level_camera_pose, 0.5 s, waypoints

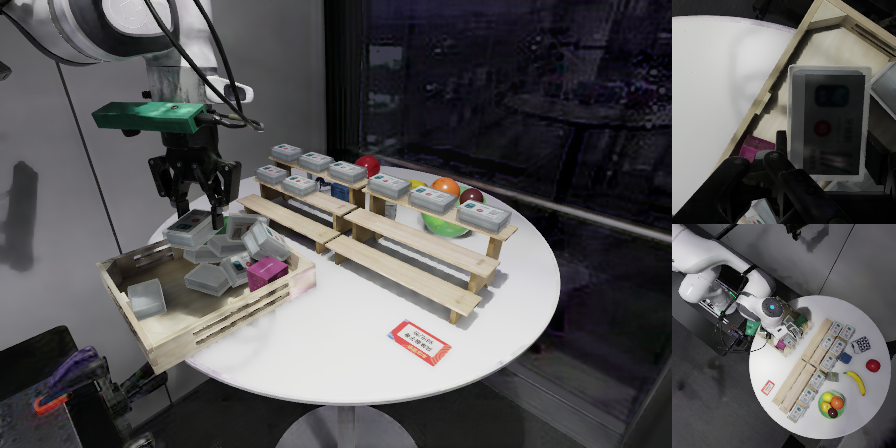R -210 274 505, -2 99 -15, -96 2 29, 52. Camera 453, -1 49 87, 100 1 0
R448568376498599485404502529052

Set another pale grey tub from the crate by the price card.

R465576369497600492464507593012
